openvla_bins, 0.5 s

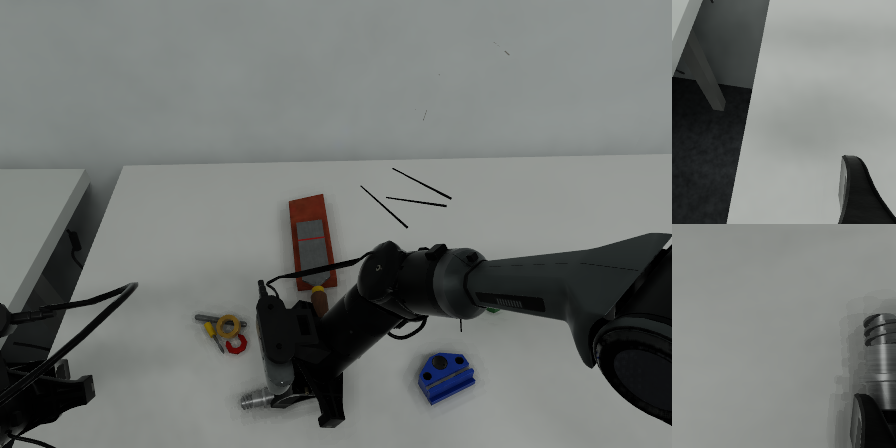R -65 194 589, -59 65 47, -26 -71 65, 16. L -289 149 503, -7 -4 100, 99 -14 7, 26. Camera 580, -5 -67 -74

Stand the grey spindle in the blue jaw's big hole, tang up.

138 97 93 147 132 105 0 128 128 128 128 128 128 67
